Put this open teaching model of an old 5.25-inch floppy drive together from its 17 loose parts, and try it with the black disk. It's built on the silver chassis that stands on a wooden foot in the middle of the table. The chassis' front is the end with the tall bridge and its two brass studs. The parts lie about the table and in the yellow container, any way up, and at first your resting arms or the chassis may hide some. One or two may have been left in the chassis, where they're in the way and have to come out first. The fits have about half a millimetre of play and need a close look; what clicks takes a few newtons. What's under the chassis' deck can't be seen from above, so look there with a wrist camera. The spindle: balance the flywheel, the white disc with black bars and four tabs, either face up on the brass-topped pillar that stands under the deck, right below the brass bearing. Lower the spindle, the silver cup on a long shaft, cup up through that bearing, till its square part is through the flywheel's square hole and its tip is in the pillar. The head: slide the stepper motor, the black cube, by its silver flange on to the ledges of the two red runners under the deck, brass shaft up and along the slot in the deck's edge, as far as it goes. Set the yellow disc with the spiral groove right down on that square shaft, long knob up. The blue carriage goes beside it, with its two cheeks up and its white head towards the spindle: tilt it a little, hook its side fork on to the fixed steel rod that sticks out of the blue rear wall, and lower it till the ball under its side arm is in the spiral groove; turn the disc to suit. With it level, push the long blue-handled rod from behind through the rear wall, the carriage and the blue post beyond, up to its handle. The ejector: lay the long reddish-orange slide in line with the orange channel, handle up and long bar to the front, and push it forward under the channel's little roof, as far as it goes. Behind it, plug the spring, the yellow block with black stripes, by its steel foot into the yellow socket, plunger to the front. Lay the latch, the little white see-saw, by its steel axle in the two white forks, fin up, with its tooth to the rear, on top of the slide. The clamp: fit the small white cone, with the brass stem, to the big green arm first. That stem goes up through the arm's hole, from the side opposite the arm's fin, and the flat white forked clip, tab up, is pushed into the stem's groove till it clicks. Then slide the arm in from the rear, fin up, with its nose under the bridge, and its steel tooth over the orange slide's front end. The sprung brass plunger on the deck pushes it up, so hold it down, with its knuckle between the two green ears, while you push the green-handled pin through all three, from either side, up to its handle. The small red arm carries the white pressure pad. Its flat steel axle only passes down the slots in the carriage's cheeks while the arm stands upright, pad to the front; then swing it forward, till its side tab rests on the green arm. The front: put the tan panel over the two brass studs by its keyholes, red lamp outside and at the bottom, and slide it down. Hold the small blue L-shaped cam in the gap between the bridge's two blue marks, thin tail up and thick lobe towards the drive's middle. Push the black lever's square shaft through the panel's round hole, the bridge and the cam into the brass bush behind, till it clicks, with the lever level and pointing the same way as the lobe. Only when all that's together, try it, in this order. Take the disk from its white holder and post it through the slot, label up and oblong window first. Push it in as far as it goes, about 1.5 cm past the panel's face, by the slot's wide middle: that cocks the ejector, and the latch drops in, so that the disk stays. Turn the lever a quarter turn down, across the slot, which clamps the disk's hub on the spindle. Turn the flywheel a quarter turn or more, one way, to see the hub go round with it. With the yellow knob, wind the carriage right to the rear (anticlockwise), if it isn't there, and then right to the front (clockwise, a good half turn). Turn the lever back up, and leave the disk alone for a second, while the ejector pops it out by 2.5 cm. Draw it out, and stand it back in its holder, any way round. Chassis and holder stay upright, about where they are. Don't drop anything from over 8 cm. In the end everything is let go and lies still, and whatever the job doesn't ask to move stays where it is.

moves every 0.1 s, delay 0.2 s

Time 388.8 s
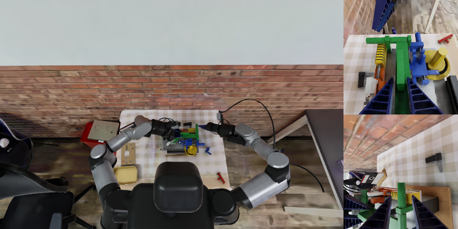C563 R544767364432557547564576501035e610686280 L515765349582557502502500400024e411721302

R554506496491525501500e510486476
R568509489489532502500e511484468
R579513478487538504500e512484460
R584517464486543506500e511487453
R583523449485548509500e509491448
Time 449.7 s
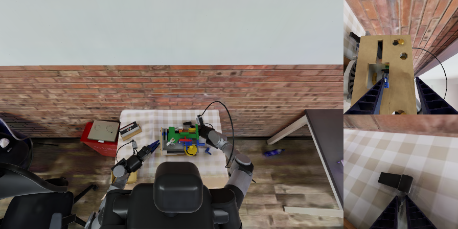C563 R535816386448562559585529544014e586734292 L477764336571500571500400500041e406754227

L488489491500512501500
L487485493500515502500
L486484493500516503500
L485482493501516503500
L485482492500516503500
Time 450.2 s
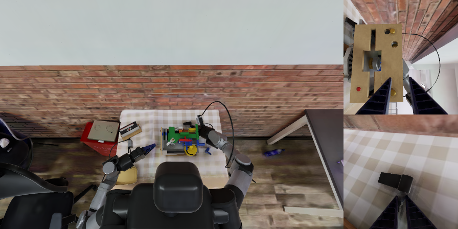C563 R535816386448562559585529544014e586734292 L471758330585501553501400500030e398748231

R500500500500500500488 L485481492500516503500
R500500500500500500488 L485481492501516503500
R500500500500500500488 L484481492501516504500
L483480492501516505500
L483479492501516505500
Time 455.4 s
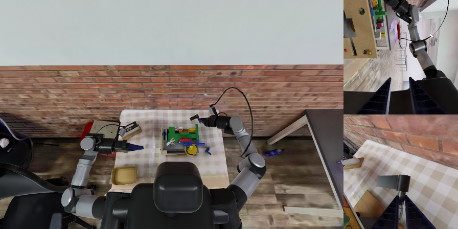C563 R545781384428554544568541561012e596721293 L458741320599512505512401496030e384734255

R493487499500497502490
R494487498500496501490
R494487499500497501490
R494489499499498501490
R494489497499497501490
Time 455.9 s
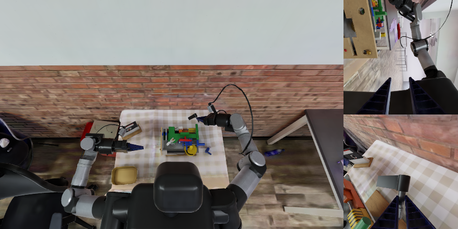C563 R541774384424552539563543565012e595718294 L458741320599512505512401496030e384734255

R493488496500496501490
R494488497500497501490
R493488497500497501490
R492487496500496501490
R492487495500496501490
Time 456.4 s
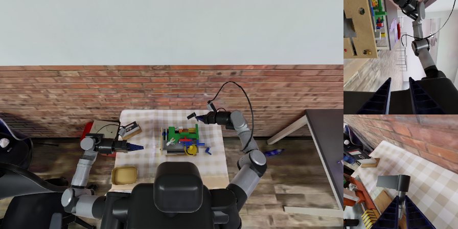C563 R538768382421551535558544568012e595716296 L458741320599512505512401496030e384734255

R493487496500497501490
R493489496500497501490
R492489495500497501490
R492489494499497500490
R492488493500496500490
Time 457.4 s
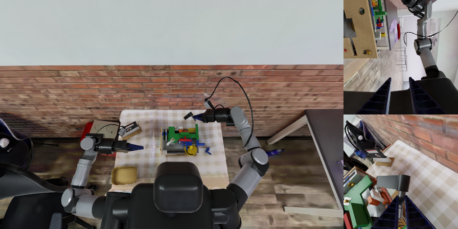C563 R532756377417549525549546574012e596711297 L458741320599512505512401496030e384734255

R492491493500497500490
R492491492499496501490
R491490491499496501490
R491491492500497500490
R491491492500496500490
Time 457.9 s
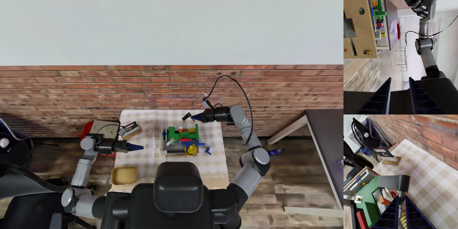C563 R528751373415549519545547576012e596709297 L458741320599512505512401496030e384734255

R491490492500496500490
R491490492500497500490
R492492492500497500490
R491493492500497500490
R490492490500496500490
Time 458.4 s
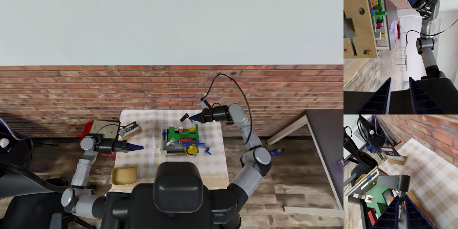C563 R524746369414549515540547579012e597707297 L458741320599512505512401496030e384734255

R490492489500496500490
R491493490500497500490
R491493490500497500490
R490492490500496500490
R490492490500496500490
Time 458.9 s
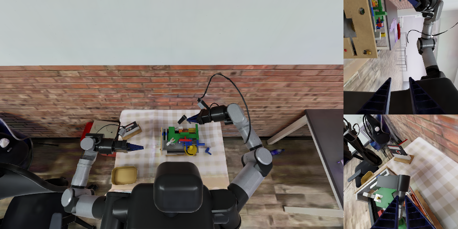C563 R520742364414549510536547581012e597705297 L458741320599512505512401496030e384734255

R491493491500497500490e501491501
R491495491500497500490e502491500
R491497490500497499490
R490497488499497499490
R490496489500497499490
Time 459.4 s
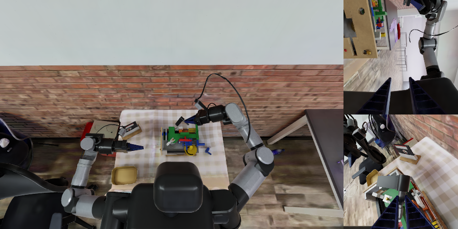C563 R516739360413549505531547583012e598702297 L458741320599512505512401496030e384734255

R489496489500496499490
R490497489500496500490
R489497489500496500490
R490497489500497500490
R489498489500497499490
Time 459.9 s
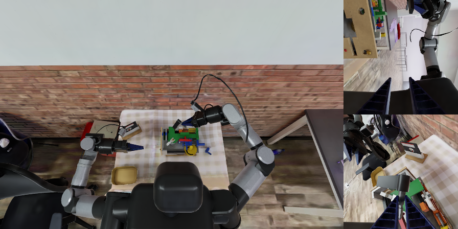C563 R511737355413550500527546584012e598701297 L458741320599512505512401496030e384734255

R489499489500497499490
R489499489500497499490
R489500489500497499490
R488500489500497499490
R488500488500497499490
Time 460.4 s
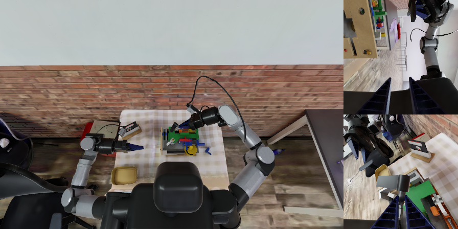C563 R506735350414551496524546586012e597700297 L458741320599512505512401496030e384734255

R488499488500496500490
R489500490500497500490
R489501489500497499490
R488502488500497499490
R487502488500497499490
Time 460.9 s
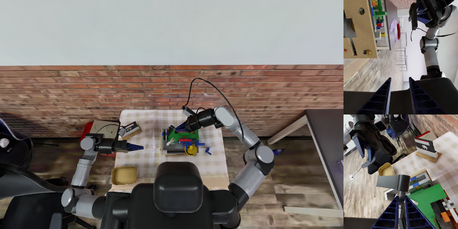C563 R502735345415552492520545587012e596700298 L458741320599512505512401496030e384734255

R488503489500497499490
R488502489500497499490
R488502488500497499490
R487502488500497499490
R489502490
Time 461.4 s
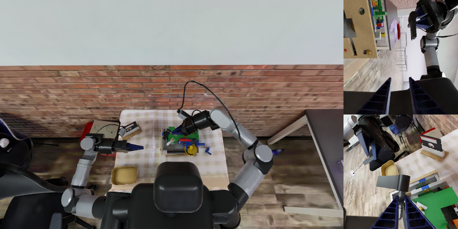C563 R496735339416554489517545588012e595700299 L458741320599512505512401496030e384734255

R489503490500497500490
R488504489500497499490
R487505489500497499490
R488504489500497499490
R488505489
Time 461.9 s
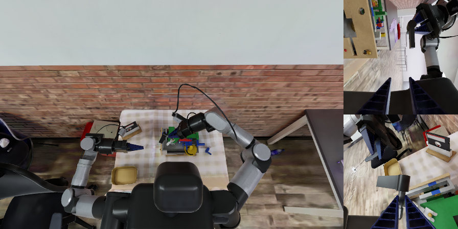C563 R491737335418555486514544589012e593700301 L458741320599512505512401496030e384734255

R488504489500497499490
R488504488500496499490
R489504490
R490504491
R491504491500498499490
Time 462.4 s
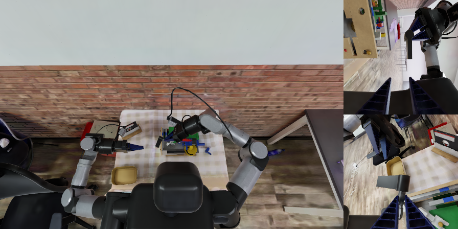C563 R485738330419556483512544589012e591700302 L458741320599512505512401496030e384734255

R491504492
R492504493
R493504493500498500490
R493504493
R494503494
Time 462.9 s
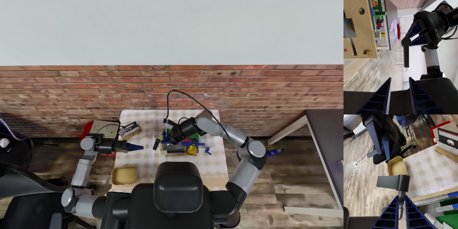C563 R482740327420557481510544589012e589701304 L458741320599512505512401496030e384734255

R494503495500499499490
R495503495
R495502495
R495502495500498500490
R495503495
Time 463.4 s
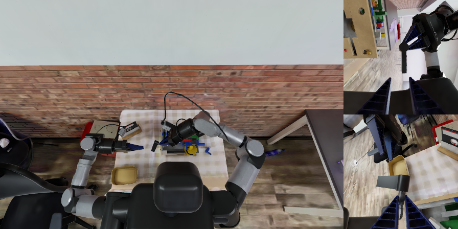C563 R480741326421558481510543590012e588701304 L458741320599512505512401496030e384734255

R496503496
R496503496
R495503495500499499490
R494503495
R495502495
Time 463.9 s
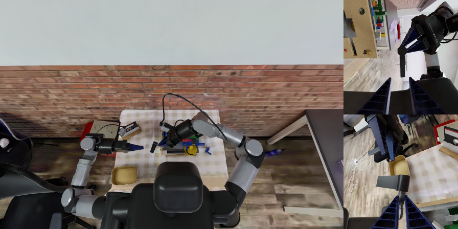C563 R478742324421558480509543590012e587701305 L458741320599512505512401496030e384734255

R495502495
R496502496
R498501497
R499501498
R499501498
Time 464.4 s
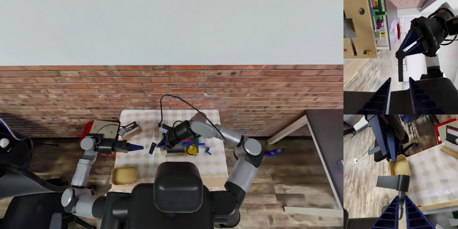C563 R477743323421558479508543590012e586701305 L458741320599512505512401496030e384734255

R499501498
R499501498
R499501498
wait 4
L507501499501498501500
L513501499502495502500
L516501497503494501500
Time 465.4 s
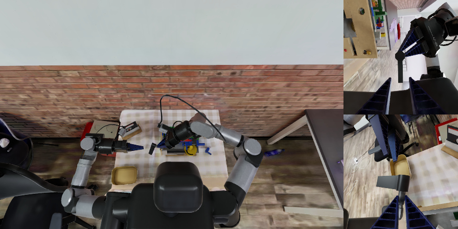C563 R476743323422558479508543590012e586701306 L459741320599512506513401496030e384734254

L517501496503495501500
L516501496502495501500
L514500497502495501500
L510501497501497501500
L508500499
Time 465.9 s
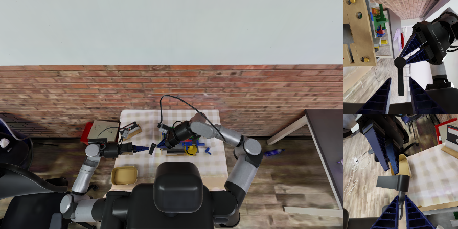C563 R476743322422558479508543590012e586701306 L467742320597515517517402493030e384735248

L508500501
L505500500
L505500500
L506500501
L506499501
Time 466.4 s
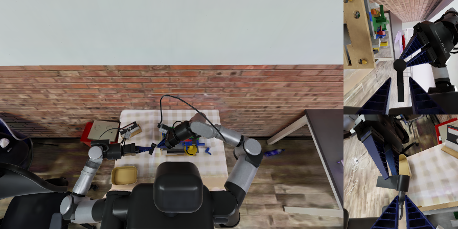C563 R476743322422558479508543590012e586701306 L469742320597516518517402493030e384735247

L505499501
L504500500
L504500500
L505500501
L504499501500500499470
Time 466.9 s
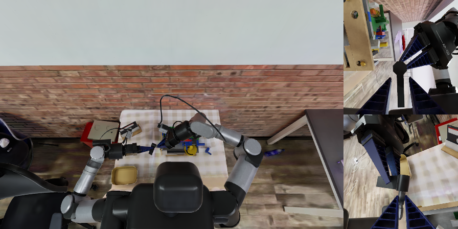C563 R476743322422558479508543590012e586701306 L471743320597516518517402493030e384736247

L502499500500500499470
L501499500500500500485
L501499500500500500491
L501499500500500500491
L501499500501500500491
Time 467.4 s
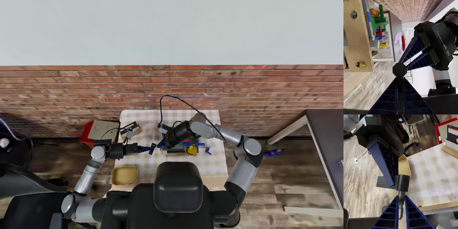C563 R476743323422558479508543590012e586701306 L472743320597516518517402493010e384736248

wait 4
R500499500500499500514
R500499500500499500514
R500500500500500500511
R501499502
R501499501
R500500501
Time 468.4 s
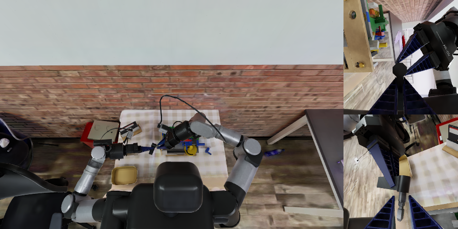C563 R476743322422558478508543590025e586701305 L472743320597516518517402492010e384736248

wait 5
R505497501
R510493502
R512491504
R507495503
R507495503
R510493503
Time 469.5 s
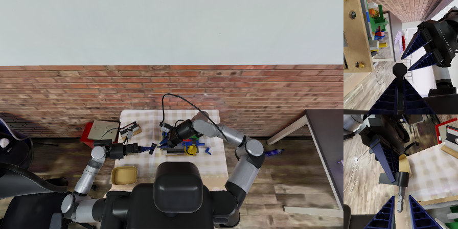C563 R480740323422559479507543590025e588700304 L472742320597516518517402492010e384736248

R512491504
R509493503
R505491502500500500506
R502488501500500500506
R500485501
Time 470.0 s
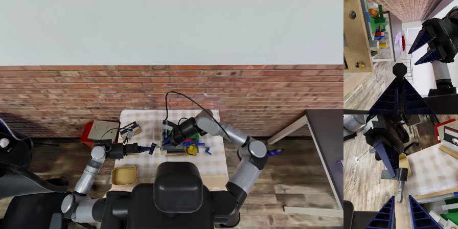C563 R484736324422559478507543590027e590698303 L472742320597516518517402492010e384736248

R501485501
R501485501
R501490501
R500496501
hold
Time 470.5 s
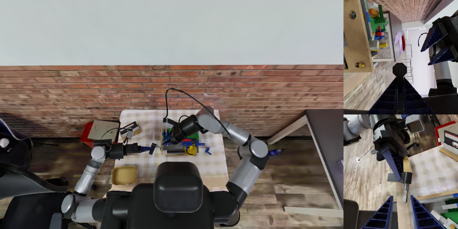C563 R484730325422558478507543590030e589695304 L472742320597516518517402492010e384736248

hold
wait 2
R502500500498501500500e502501499
R508500501494505501500e508503494
R516500504488511503500e517505488
R523501505483516504500e524507481
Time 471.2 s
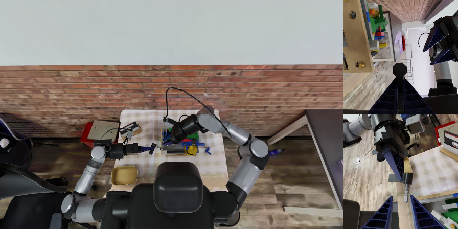C563 R485729325421557479510546588030e592695302 L472742320597516518517402492010e384736248

R530502506479520505500e528508475
R536503507474523505500e531506468
R543504508470527505500e532503462
R548505509468530505500e532498456
R552507508466531505500e530491452
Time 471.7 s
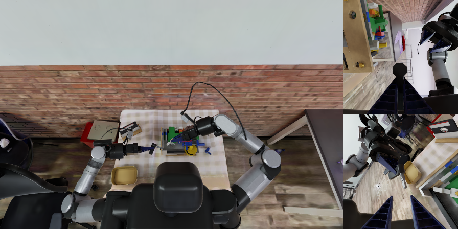C563 R502729329410543491533580550030e605696288 L472742320597516518517402492010e384736248

R555509507464533505500e525483451
R558512506463535504500e519474451
R558515504463535503500e511466455
R556517502462534502500e504460463
R554520500463534501500e496456472
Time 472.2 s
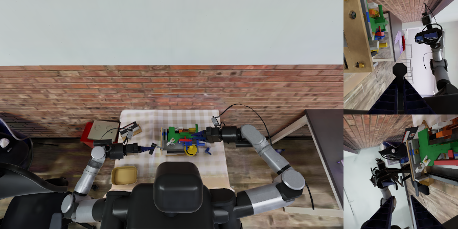C563 R531732334411539522531589466030e616686266 L472742320597516518517402492010e384736248

R551523499464534500500e490454480
R546524496465533499500e484454490
R540527493467531499500e478453502
R535531491469529498500e476459511
R531532489472527497500e475467517
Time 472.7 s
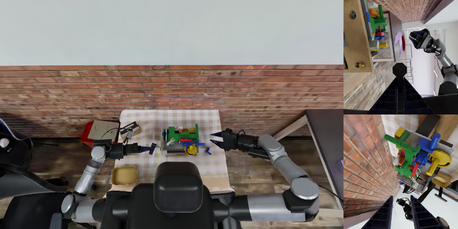C563 R557743335432561540488545412030e612664256 L472742320597516518517402492010e384736248

R526530487475524496500e475473521
R521530486477521496500e477480523
R517527486481517497500e480486523
R513523487485514497500e483491520
R509518489489510497500e487494515
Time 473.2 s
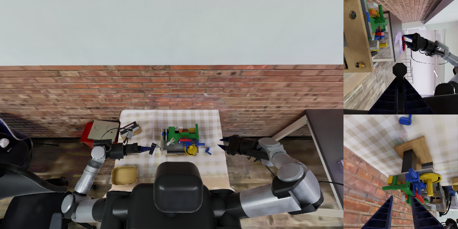C563 R571757331453581535450508414030e600650265 L472742320597516518517402492010e384736248

R504510492494505499500e493497509
R501505496497502499500e497499504
R500503498
R499501498
R500501498
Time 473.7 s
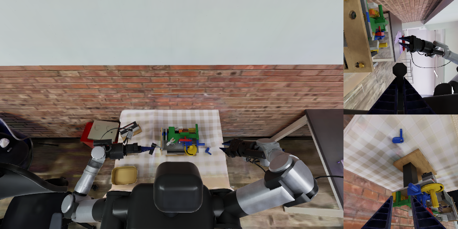C563 R573761328459586530442501419030e596648270 L472742320597516518517402492010e384736248

R500501498
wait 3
R500507500
R500512500
R500514500
R500514501e503509510
R500509501e499505510
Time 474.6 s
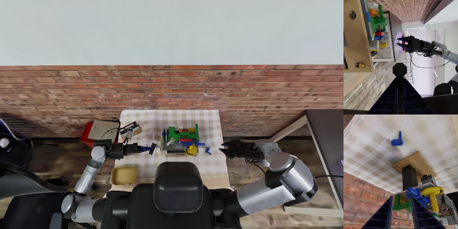C563 R573766327459586530442500419030e597650271 L472742320597516518517402492010e384736248

R501510499
R501512501
R501514501
R501514501
R500515501
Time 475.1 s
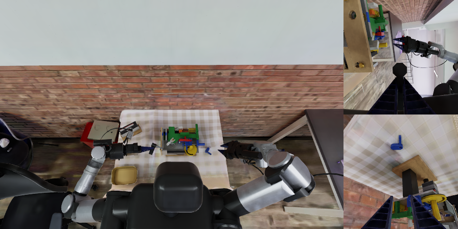C563 R573772327459586530442500419030e600655274 L472742320597516518517402492010e384736248

R500514501
R501514501
R501509501
R501509501
R501512501
